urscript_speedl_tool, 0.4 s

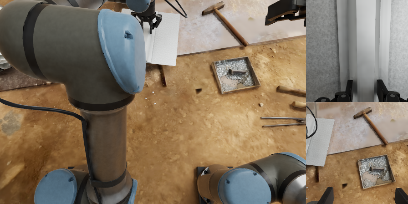R 314 319 323, 0 88 48, 100 1 -2, 87. L -23 672 617, 1 100 0, 99 -1 -12, 37. Camera 758, 1 94 35, 100 -1 0

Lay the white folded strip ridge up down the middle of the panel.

speedl(in_tool([0.000, 0.000, 0.000, 0.00, 0.00, 0.00]), a=5) # right
rq_move(1) # right
speedl(in_tool([0.001, 0.001, 0.009, 0.00, 0.00, -0.01]), a=5) # left
rq_move(254) # left
